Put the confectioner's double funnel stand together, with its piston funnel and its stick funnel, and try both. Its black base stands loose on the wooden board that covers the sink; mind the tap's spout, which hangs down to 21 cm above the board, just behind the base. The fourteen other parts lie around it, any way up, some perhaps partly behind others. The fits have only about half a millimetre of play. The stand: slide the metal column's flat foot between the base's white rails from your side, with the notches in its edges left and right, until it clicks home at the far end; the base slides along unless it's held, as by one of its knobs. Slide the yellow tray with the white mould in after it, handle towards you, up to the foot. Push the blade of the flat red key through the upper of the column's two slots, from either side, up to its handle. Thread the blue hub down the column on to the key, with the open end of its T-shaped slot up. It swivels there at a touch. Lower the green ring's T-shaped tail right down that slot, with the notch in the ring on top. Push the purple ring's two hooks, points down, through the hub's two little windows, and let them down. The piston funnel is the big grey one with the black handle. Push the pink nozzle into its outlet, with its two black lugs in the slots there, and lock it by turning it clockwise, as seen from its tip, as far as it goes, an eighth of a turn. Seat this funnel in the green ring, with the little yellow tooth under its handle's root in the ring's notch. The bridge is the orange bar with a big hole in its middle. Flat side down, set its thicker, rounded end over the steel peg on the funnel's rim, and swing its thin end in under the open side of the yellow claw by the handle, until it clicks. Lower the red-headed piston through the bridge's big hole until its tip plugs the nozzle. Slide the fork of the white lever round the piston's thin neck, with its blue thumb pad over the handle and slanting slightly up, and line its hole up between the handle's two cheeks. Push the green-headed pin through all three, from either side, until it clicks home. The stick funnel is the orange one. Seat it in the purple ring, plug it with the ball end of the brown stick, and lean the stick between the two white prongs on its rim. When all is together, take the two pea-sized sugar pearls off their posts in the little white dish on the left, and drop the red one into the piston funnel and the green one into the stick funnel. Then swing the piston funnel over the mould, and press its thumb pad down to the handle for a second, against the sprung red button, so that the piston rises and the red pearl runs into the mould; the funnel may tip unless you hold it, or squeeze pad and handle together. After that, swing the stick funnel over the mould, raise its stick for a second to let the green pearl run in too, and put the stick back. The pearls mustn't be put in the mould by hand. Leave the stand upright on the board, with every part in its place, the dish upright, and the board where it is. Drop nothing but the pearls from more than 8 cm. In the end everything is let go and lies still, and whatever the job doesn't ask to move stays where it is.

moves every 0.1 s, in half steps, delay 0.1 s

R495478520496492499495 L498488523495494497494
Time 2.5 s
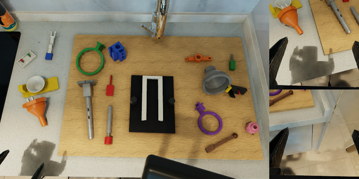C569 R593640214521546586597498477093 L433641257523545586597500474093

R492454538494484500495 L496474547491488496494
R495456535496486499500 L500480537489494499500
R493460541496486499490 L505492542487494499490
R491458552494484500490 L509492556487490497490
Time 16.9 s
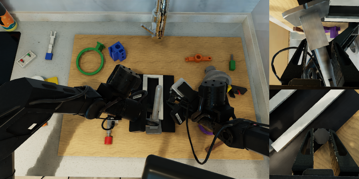C569 R530669305452571552573500568020 L519659287574567494507502600031

L500500500500500500500
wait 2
L499504502
L498504509
L500504515
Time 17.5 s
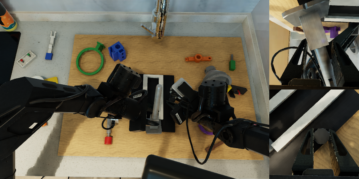C569 R530669305452571552573500568020 L519659287574566493507502600031

L498506517
L500506523
L499506527
L500504531
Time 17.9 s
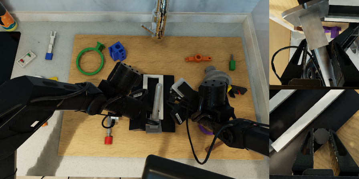C569 R530669305452571552573500568020 L519659287574566490509504599031

L499504535507496502500
L498504540507494502500
L499504542508494500500
L498504546510492499500
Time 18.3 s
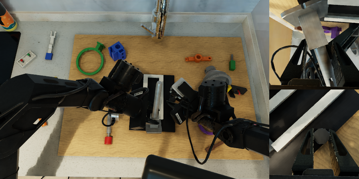C569 R530669305452571552574500568020 L519658288574566488511507599031

L500504552511492501500
L498504552511492503500
R495500497 L497506557513490503500
R495500495 L497506559513490503500
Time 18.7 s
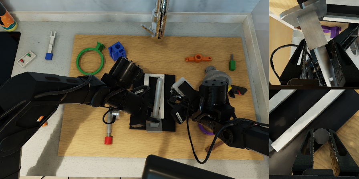C569 R531669306453571553574500567020 L520658289574565485512509599032

R492500494 L495504559515490502500
R492500494 L495504564515490502507
R490500492 L495506566515488502500
R489500491499494502490 L494506568517488502500
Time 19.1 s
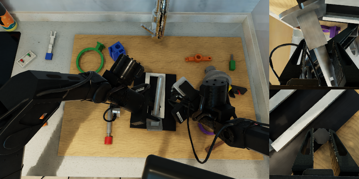C569 R532669306454571553575499566020 L520658290574565484513510599033

R487500491499494502490 L500500500500500500500
R487500489499494502490 L500500500
R487500489499494502490 L499502504
R487500489499494502490 L500502506
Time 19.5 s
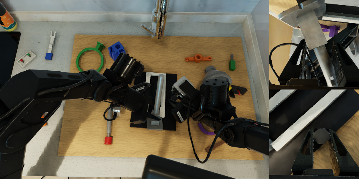C569 R532669306454571553575499566020 L520658291575565483513510599033

R487500489499494502490 L500502506
R487500489499494502490 L499502513
R487500489499494502490 L501504518
R487500489499494502490 L500504523
R487500489499494502490 L501504527
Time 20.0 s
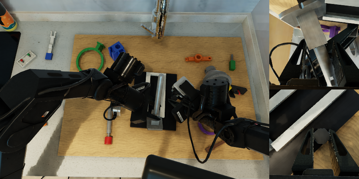C569 R532669306454571553575499566020 L520658291574565481514513598033

R487500489499494502490 L501504533506498500500
R487500489499494502490 L501504535506496500500
R487500489499494502490 L501504541508496500500
R487500489499494502490 L502502545510494499500
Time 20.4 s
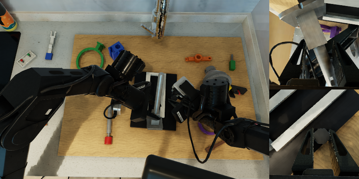C569 R532669306454571553575499566020 L521658291574564478516516598033

R487500489499494502490 L501502548513494501500
R487500489499494502490 L502502551515494500500
R484500488499492502490 L501502556516492500500
R484500488499492502490 L499502558516492500500
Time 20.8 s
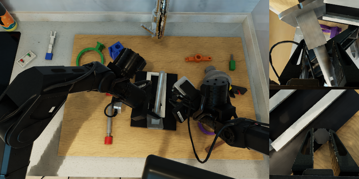C569 R532669307455571554576499566020 L521658292573564476517518597033

R482500488499492502490 L500502562516492500500
R482500486499492502490 L499502566518490499500
R481500484499492502490 L498502567518490499500
R479500483497492503490 L498502569520490499500
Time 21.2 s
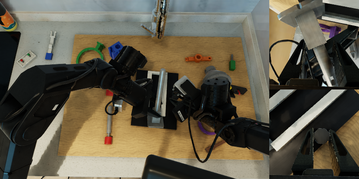C569 R533669307455571555576498565020 L521658293573563474518519597034

R479502483497490503490 L497502573521488501500
R478502481497490503490 L500500500500500500500
R478502479497490503490 L500500500
R476502480495490505490 L500500506
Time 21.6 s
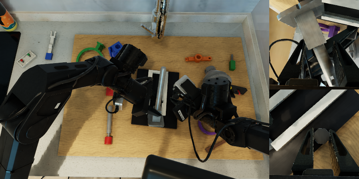C569 R533669307455571554576498565020 L521658293573562473518521596034

R479500483497492505490 L501500510
R479500485497492505490 L503500512
R479500485497492505490 L503500512
R479500485497492505490 L503500518
R479500485497492505490 L502500522
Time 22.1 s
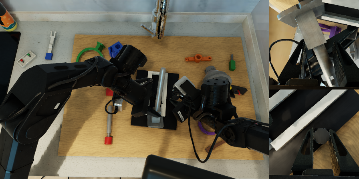C569 R533669307455571554576498565020 L521658293573563472518522596034

R479500485497492505490 L503500526
R479500485497492505490 L502500531506498498500
R479500485497492505490 L504500536508498498500
R479500485499492504490 L504500536510496497500
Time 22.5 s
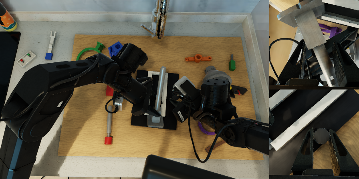C569 R533669307455571554576498565020 L521658293572562469519525595034

R479500485499490504490 L503500541512496499500
R477500485497490505490 L504498545514496498500
R477500485497490505490 L504498545514496498500
R475500484497490505490 L503498549516494498500
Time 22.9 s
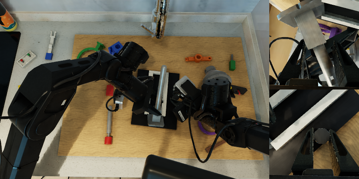C569 R533669307456571555576498565020 L522658294571562467520527594034

R474500482497490505490 L502498553515494496500
R474500482497490505490 L502498551517494495500
R474500480497490505490 L501498556518492497500
R472500481497490505490 L502498560518492497500
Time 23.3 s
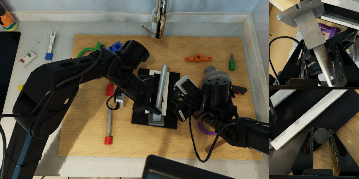C569 R534669308456571555576497564020 L522658295571561466521528594034

R471500479497488505490 L501498564520492497500
R471502477495488505490 L501498564520492497500
R470502475495488505490 L499498566520492497500
R468502474493488506490 L500498568522492496500
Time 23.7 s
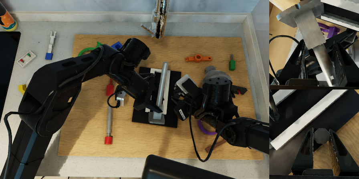C569 R534669309457570557577496564020 L523658297571561464522530593035

R467504472493488506490 L499498571522490496500
R467504470493486506490 L500500500500500500500
R464504468493486506490 L500500500
R464504468493486506490 L500500506
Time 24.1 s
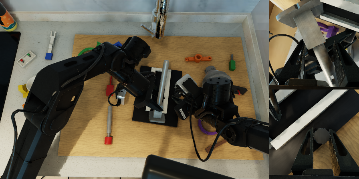C569 R534669308457571556577497564021 L523658296570560462522532592035

R468500475495488505490 L504498514
R469500477495488505490 L504498514506498498500
R469500477495488505490 L504498514506498498500
R469500479495488505490 L504498515508498498500
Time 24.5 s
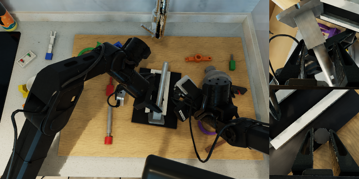C569 R534669308457571555577497564021 L522658296570560462522533592035

R469500479497488505490 L504498515507498496500
R469500479497488505490 L504498515507498496500
R469500479498488507490 L504498515508498498518
R469500479498488507490 L504498515508498498518
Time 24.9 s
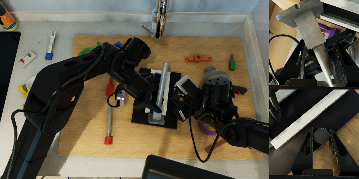C569 R534669307456571555576497565021 L523658297571561464521531593042

R472500483497490505490 L502498508503500497511
R485500492 L498500494
L496502495
L496504495
